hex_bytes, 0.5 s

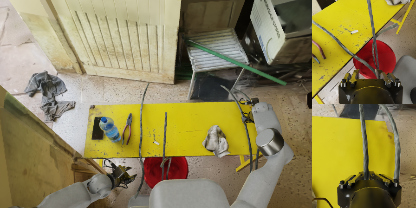R 536 1348 572, 3 98 20, 100 -5 9, 12. L -147 1279 255, 39 84 37, 67 2 -74, 44. Camera 1912, -2 88 47, 100 2 0

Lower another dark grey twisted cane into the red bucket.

82F7FB70280381A7FBFFF8008008008008008007FF
